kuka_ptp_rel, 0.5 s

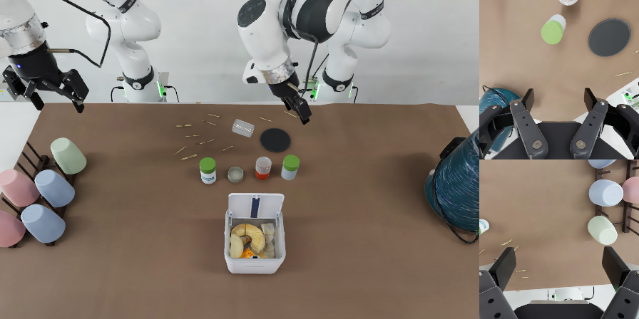R joints 3 -4 -4 -94 0 91 6, 541 -407 372, 1 0 -100, -9 -100 0, 88. L joints -24 0 -21 -110 19 92 17, 414 161 232, -2 44 -90, -89 -42 -19, 76. Camera 1058 -30 889, -59 3 -81, 1 100 2

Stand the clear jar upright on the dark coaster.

L: PTP_REL {A1 -9.24, A2 11.57, A3 -7.49, A4 1.83, A5 7.48, A6 -2.64, A7 -0.17}
L: GRIP(75.8)
